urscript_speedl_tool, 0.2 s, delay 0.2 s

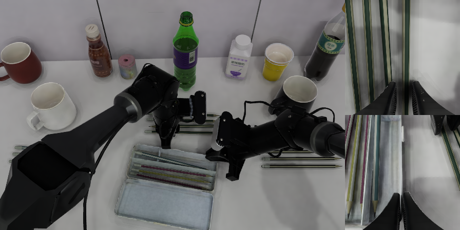R 82 684 334, -65 75 12, 19 1 98, 2. L -13 698 411, 9 99 12, -2 13 -99, 15. Camera 713, -1 84 55, 100 1 0

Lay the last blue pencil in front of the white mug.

speedl(in_tool([0.000, 0.000, 0.000, 0.00, 0.00, 0.00]), a=5) # right
rq_move(255) # right
speedl(in_tool([-0.031, 0.049, -0.107, 0.05, -0.16, 0.17]), a=5) # left
rq_move(218) # left
